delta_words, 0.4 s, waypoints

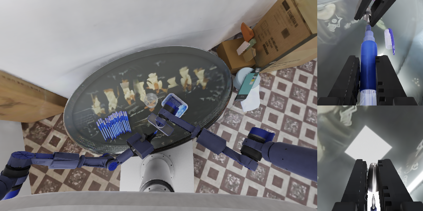R 14 877 65, 0 100 -1, 80 -1 -61, 6. L -30 875 11, 71 44 54, 70 -49 -52, 9. Base. Head 0 76. Camera 932, 0 97 22, 100 0 0

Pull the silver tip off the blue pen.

R right 3 down 14 away 5 tipaway 0 close 6 L down 2 near 5 tipaway 0 close 9 B500500500 E500499
